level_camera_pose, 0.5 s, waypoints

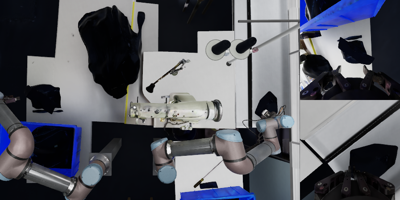R 909 1433 -81, 17 98 1, 62 -12 77, 9. L -932 1392 76, 48 84 25, -88 45 16, 79. Camera 1485, 2 100 4, 100 -2 0
R727858230517598501562488577009 L267848269548584525412545516079

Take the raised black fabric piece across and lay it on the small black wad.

R710831226515599501555491583000 L288830262552582525416544531080
